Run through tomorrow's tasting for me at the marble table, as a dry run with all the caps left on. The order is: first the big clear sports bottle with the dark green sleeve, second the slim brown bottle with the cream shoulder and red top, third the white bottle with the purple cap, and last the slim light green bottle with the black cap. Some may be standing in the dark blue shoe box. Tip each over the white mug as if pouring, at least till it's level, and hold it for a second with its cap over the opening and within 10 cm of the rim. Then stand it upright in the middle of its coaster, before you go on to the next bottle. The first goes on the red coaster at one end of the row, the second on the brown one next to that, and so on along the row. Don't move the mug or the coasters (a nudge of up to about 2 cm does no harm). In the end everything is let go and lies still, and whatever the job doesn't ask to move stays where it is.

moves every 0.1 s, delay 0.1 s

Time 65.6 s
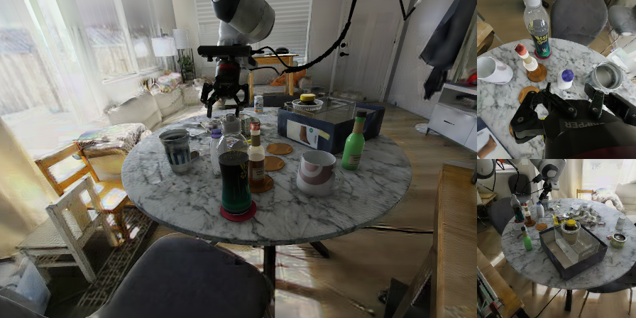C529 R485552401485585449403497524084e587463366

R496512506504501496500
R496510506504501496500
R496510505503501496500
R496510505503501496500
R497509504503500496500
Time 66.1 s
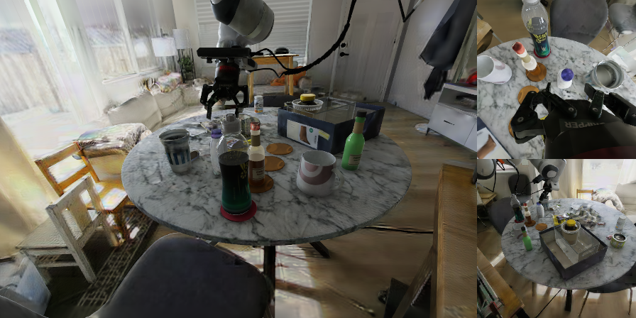C529 R484553402485585450403498524084e586463365

R497507502502500497500
R499503501
hold
R502498501
R503497500
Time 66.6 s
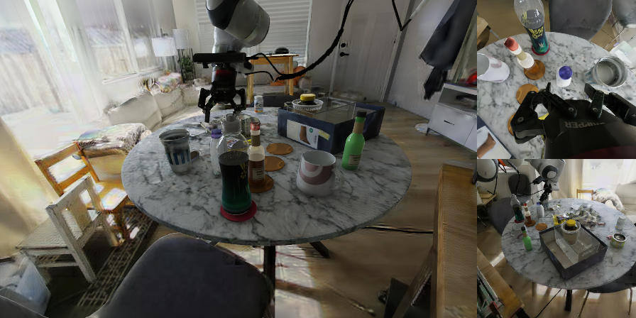C529 R483555403487587453403499525084e584466365

R503498499
R502499498
R502500499
hold
hold
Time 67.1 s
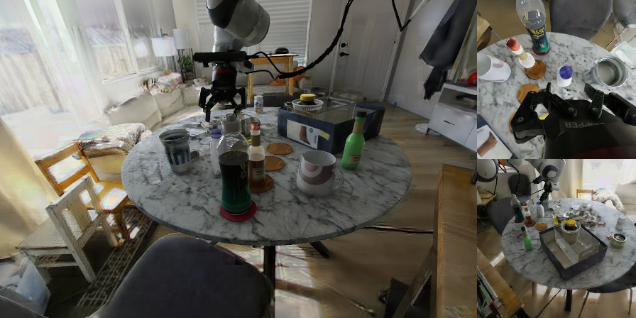C529 R483555403488587452403500525084e584467365

hold
R499509494499495500500
R496519488499491500500
R493528484500487501500
R489533482500485502500
R489535482501488502500
R490534482501492502500
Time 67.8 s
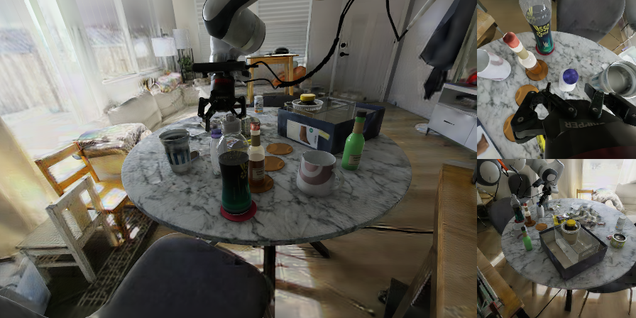C529 R483562398494586450401502516084e582471365

R492527485501495502500
R492521488502497503500
R493515491502497504500
R495511493502497504500
R496508495502498503460
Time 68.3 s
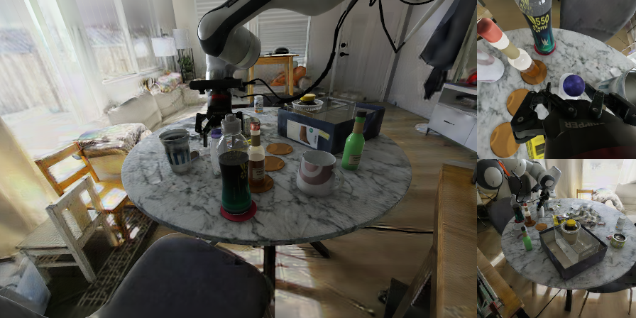C529 R482571392496586449401503512084e580475364

R497506497502498503460
R496505497502498503460
R496504497502498503460
R496503498502498503460
R497502498502498503460
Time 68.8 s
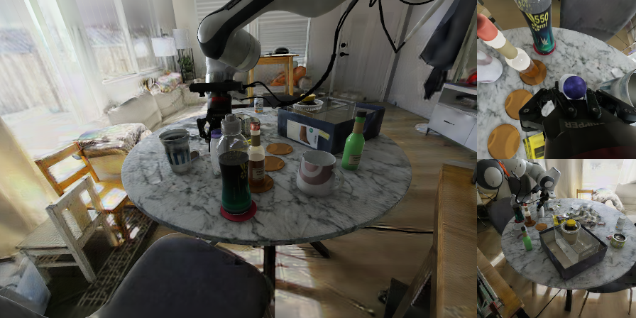C529 R482572392496586449401503512045e580475364

R497500500501498503460
R498497502501498503462
R498488502501498503462
R498478502501498502462
R498460502
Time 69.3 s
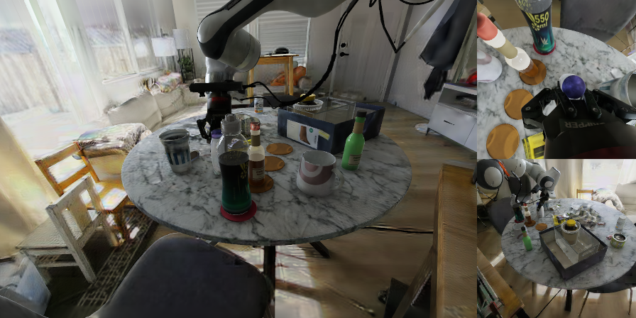C529 R481572392496586450401502511039e580474364

R499443502
R501450500
R502464500
R504480499
R504492499
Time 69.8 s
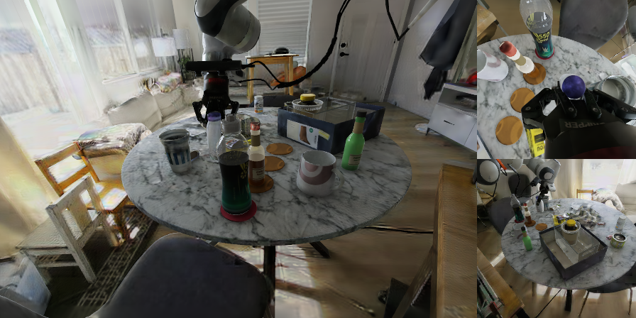C529 R480559393495587451400499509039e581470363

R504495499
R504495499
R503495499
R502495499
R501495499
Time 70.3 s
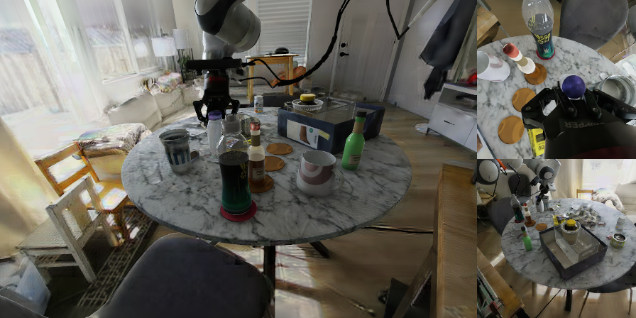C529 R481559393495587450400500510039e581469363

R501496499
R501497499
hold
hold
hold
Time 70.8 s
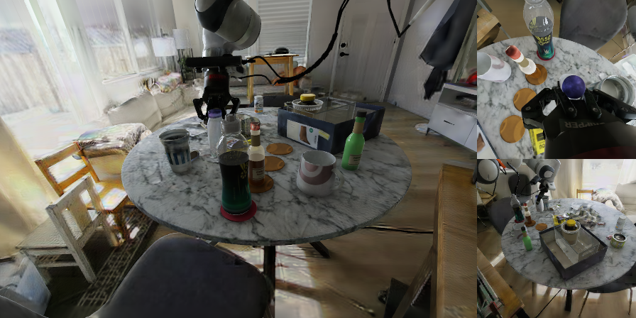C529 R481557393495587450400500510039e582469363

hold
hold
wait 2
R508497501500502497490
R517495502499504493490
R529492503498506488490
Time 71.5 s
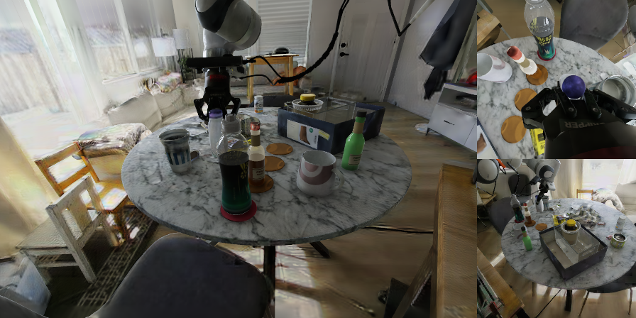C529 R482557393496587450401502511039e582468363

R537489504498507484490
R541488504498508482490
R541488503498508481490
R541488501498509481490
R541489500498509480490
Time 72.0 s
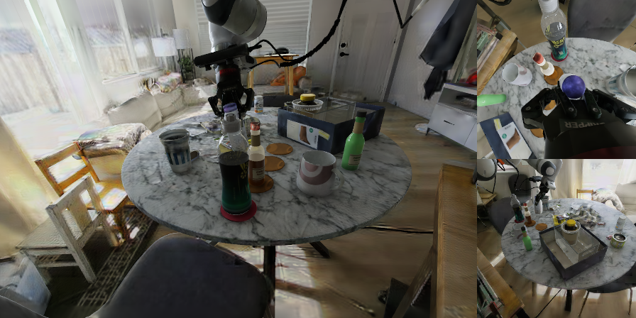C529 R496553394509584447404523519039e584465364

R541490498498509479490
R540490496497510479490
R539491492497510478490
R539492489497510478490
R538493486497510477490
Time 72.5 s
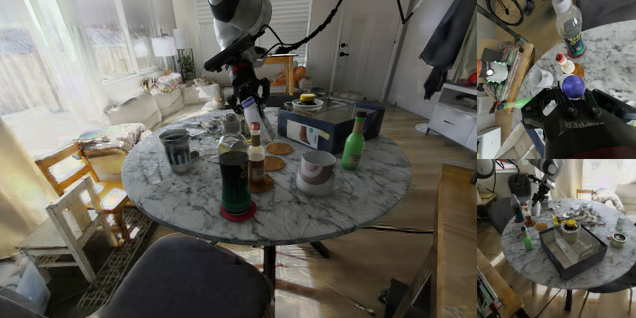C529 R511549393525577442417548529039e585464364

R537493483498510477490
R536493481498510476490
R535493479498510476490
R534494477498510476490
R534495475498510477490
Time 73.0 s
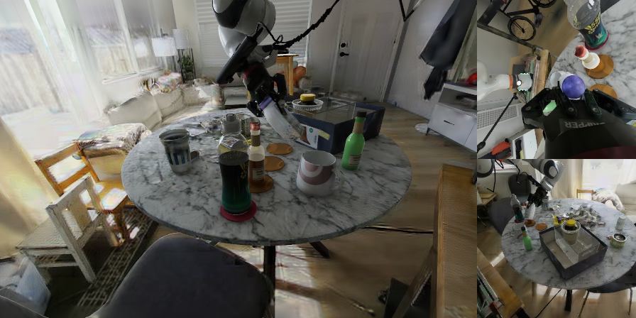C529 R526547386539565434440572536038e586462364

R533496474498510477490
R532495473497510477490
R530496472497511477490
R529497471497511477490
R526498471496512477490
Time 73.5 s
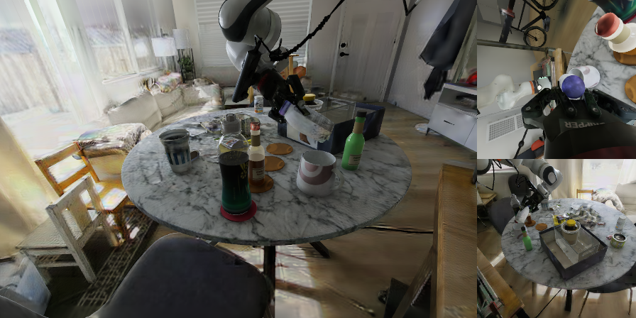C529 R540546378549549428470587539038e587461363

R524499471496512477490
R521500472496512478490
R519501474497512478490
R516501475497512478490
R514501477497512479490
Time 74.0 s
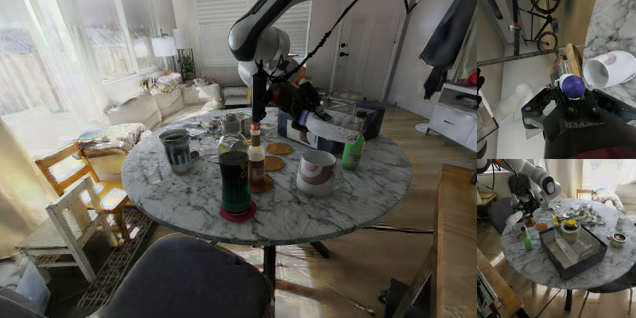C529 R551547369551531420503593538038e587460363

R507501482497510484490
R504501485497509486490
R502501487498508487490
R500502488498507488490
R499503490498506490490
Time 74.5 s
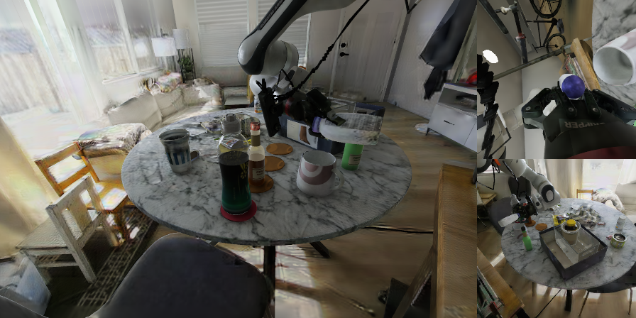C529 R557547363548518414527590534038e587460363

R498503491498506490490
R498503491498506491490
R497504492498506491490
R497504493498506491490
R495503495498505494490
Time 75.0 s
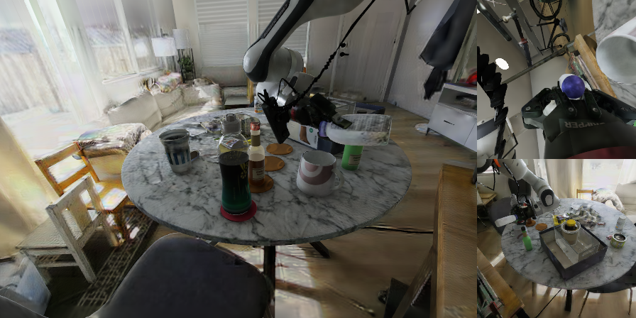C529 R559547360545512411540586531038e587460364

R493503497498504497490
R492502499499503499490
R491502500
R491502500
R491502500
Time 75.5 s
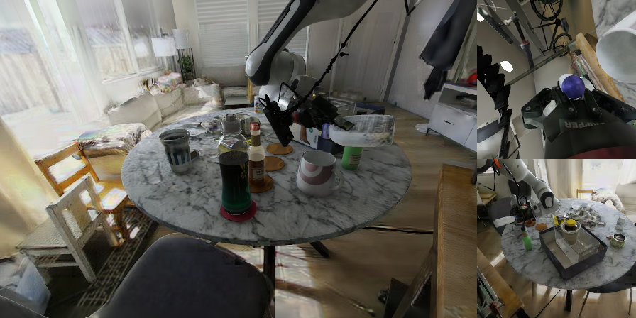C529 R560548359543509410544585530038e587461364

R492502501
R494502502
R496502503
R498502503
R499501502
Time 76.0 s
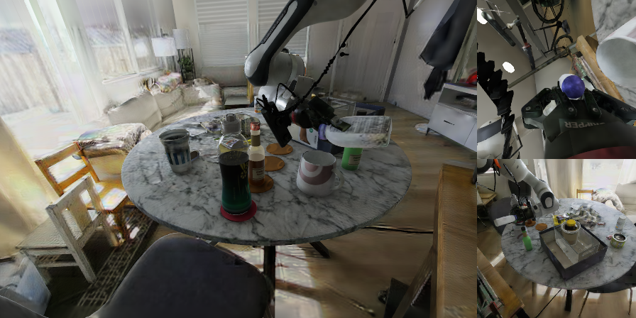C529 R558548358541509409544585528038e586462363

hold
hold
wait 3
R498498503503499505490
R495496507506498510490
R491494512510498517490
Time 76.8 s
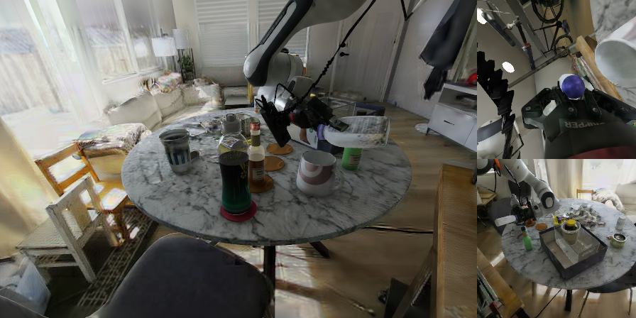C529 R557548359542509410544585529038e586462363

R489492515514497522490
R489491517516496524490
R491490518517495525490
R492492518517495525490
R493494518517494525490
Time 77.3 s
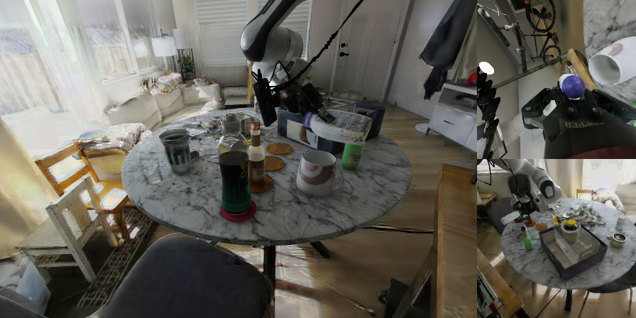C529 R550545366538532413522588542038e589454360

R492496519516494525490
R491497520516494525490
R490498521516495525490
R489499522517495525490
R488500523517494524490
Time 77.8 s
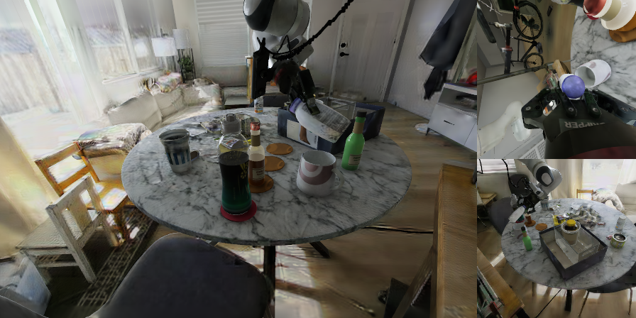C529 R542543374527557422495581558038e596445356

R488500523517494524490
R488503523517494524490
R487506522517494524490
R487509521517494524490
R486511520517494524490
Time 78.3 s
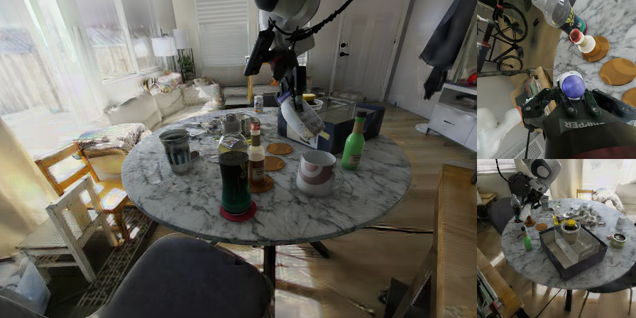C529 R534544385510576436471564572038e601438352

R485513518516495525490
R485515516516495525490
R486518516516495525490
R486520515516495524490
R487523515516496524490
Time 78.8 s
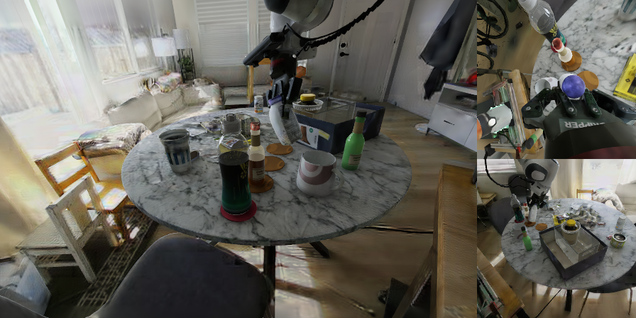C529 R526550394488587451453538580038e605435349

R487526515516496524490
R494518510513496517490
R498518508511496514490
R498517508510497513490
R497518509510497513490
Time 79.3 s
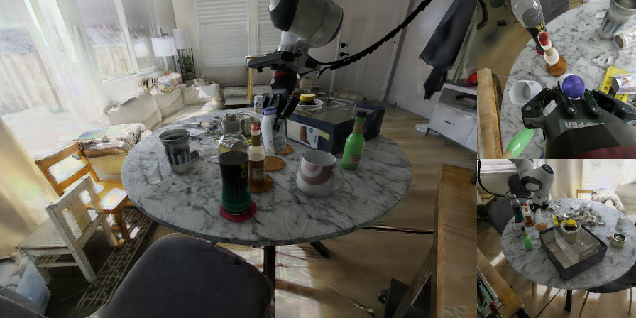C529 R520559399469587463445515582038e605434349

R500515508508497509490
R501515507507497506490
R501514505506498505490
R501514505506498504490
R502514504505498503490
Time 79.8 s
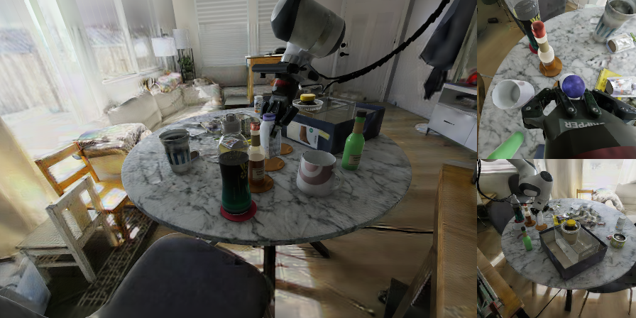C529 R518564400461586467443506582038e605435350

R503513504505498503490
R503511504505498503490
R503510504505499503490
R504509503504499502490
R504507503504499501490
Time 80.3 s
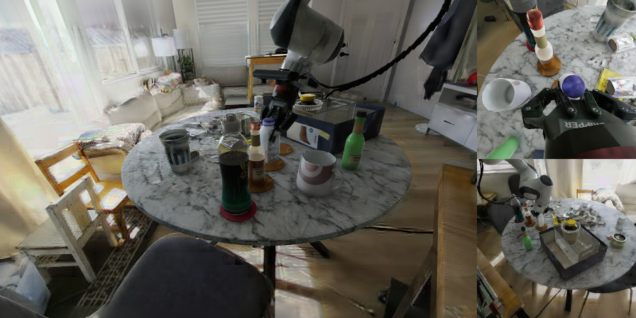C529 R518568401459585468443503582038e603437351

R504505503504498501490
R504503503504498501490
R504503503504498501490
R504502503504499501490
R504502503504499501490
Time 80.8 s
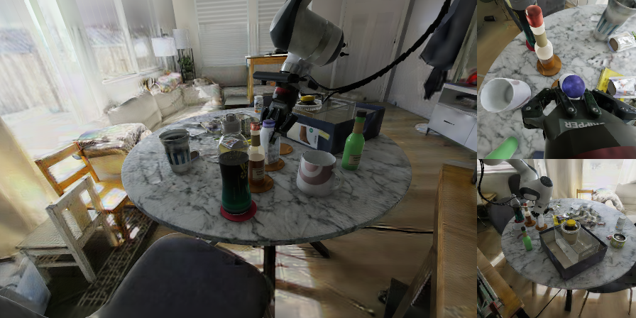C529 R518569401459586468443503582038e603437352

R504502502503499501490
R504501500
R503500499
R501498499
R500497499
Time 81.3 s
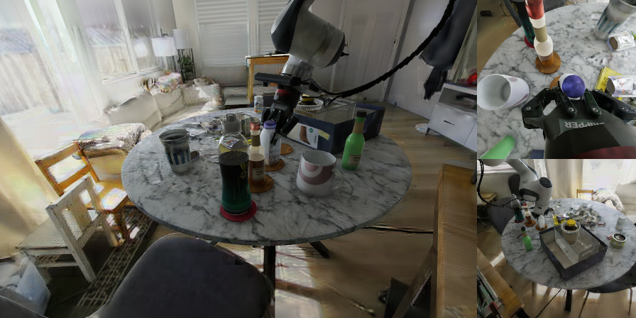C529 R519570402459586470442500581038e603437352

R500497499
R500497499
R500497499
R500498499
hold
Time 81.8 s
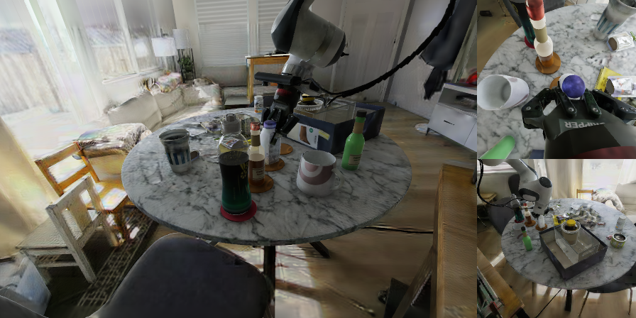C529 R519569402459586470442500581038e603437352

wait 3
R500503500
R500505500
R500506500
R499508501
R499506501501499500540
R499505502501500500540
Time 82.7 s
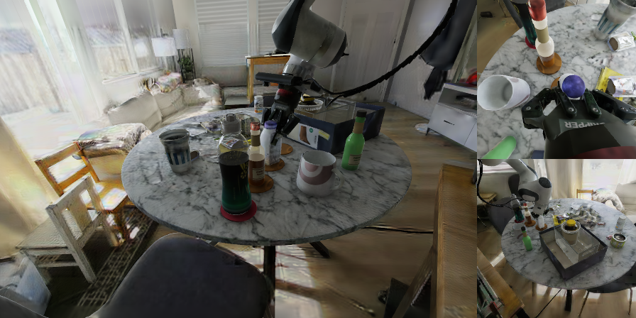C529 R519570401458586470442500581038e604437352

R499505503501500500540
R499504502500500500537
R505490505500499500528
R511476509500499500518
R521459512500499500508
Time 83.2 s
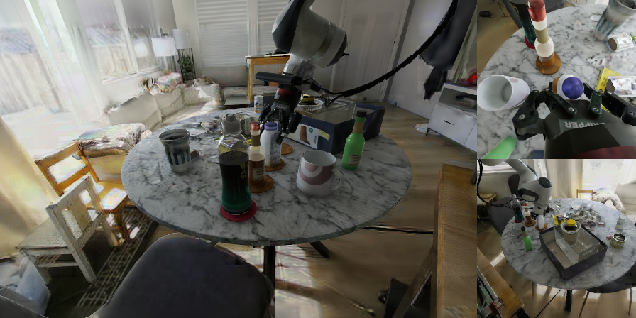C529 R519569402458586471442499582080e605436351

R532448512
R543446509498499499500
R550447506497500499500
R553456502496501498500
R554464499496501498500
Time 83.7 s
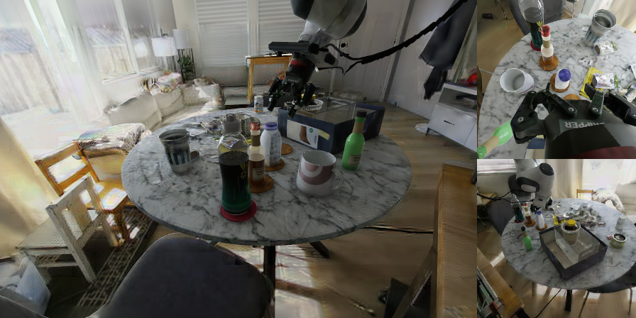C529 R529549408454584471441496581084e616428347

R551474497496500498481
R548480496496500498481
R546485495496499499484
R545488495496499499494
R546490496497498500500
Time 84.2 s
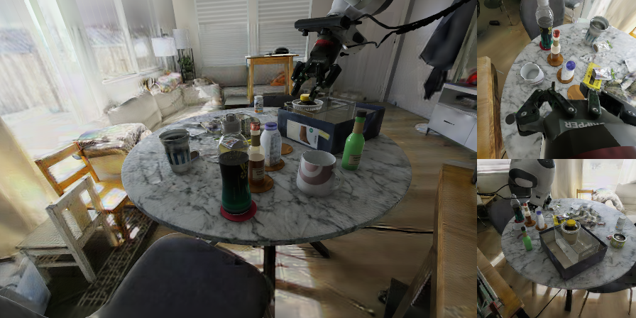C529 R545538409452582469443498582065e628423340

R546491496497498500500
R546492496497498500500
R547492495497498500500
R547493495497498501500
R547493494497498501500
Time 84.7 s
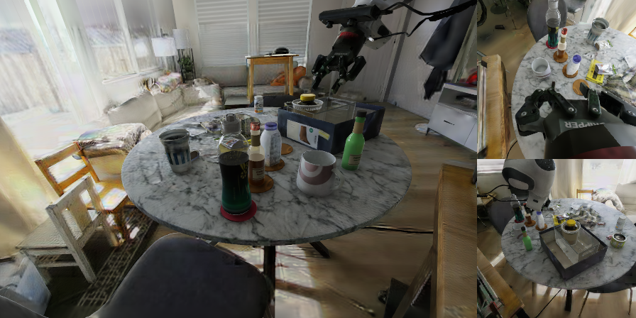C529 R561534408449579467443498582065e636421336

R547495494497498501500
R547496493497498501500
R547499492497498501500
R547502491497498501500
R545508489496498501500
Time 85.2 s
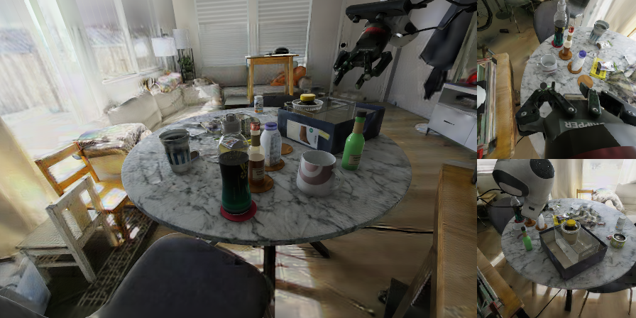C529 R575532407446576465443498582065e642420332

R542512487496498501500
R532512489497498500500
R526515489497498500500
R521516489497498500500
R519516490497498500500
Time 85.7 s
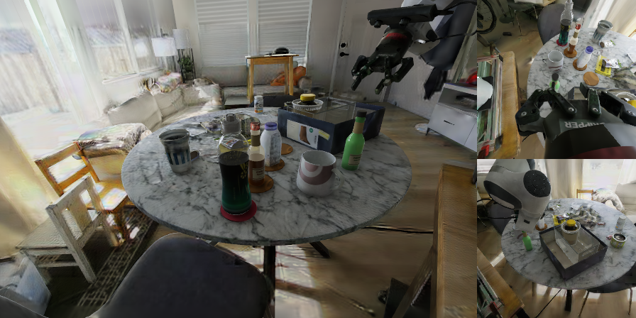C529 R586536404443573463443497582065e645420331

R517515492497498500500
R513514495497499499500
R510513497497499499500
R507514498
R506514499497499500500
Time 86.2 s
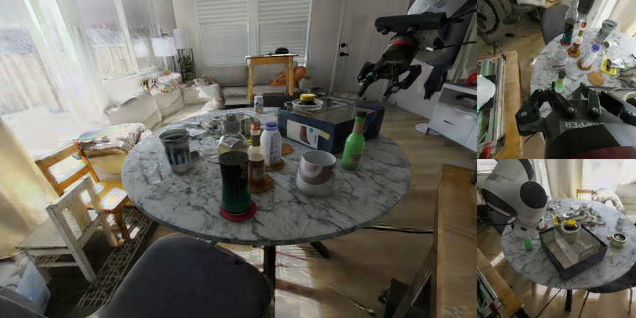C529 R589539400443572461442498581065e645420331

R505515500
R505515501
R505513502
R505510504
R505508505
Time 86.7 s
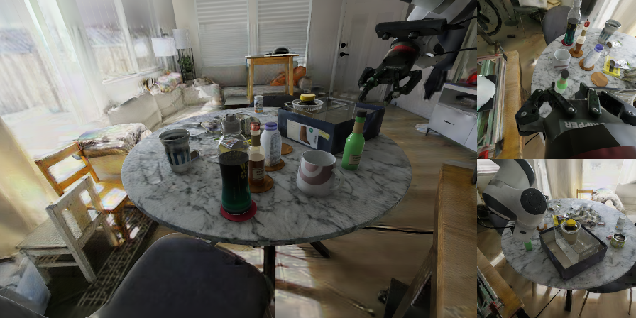C529 R589542398442571459441498581065e644420333

R505507506
R505507506
R505507506
R505506506
R503504505
R501502505
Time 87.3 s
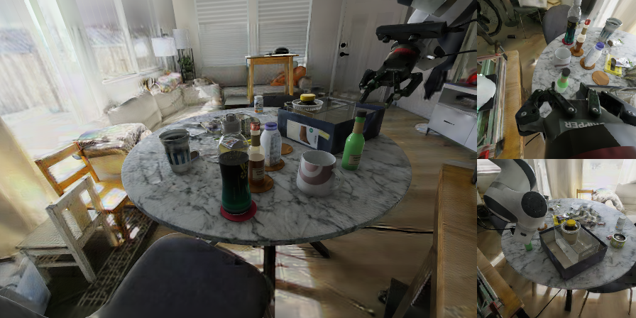C529 R591544399442571459442499581065e644420334

R500500503
hold
hold
R499498498
R499498497
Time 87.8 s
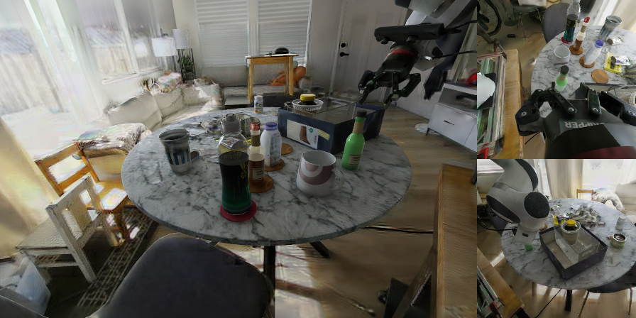C529 R591544400443571459442500581065e643420336

R499499497
R499499497
R499499497
R499499498
R500499498
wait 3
R494507494
R487515490
R481522486
R477529485
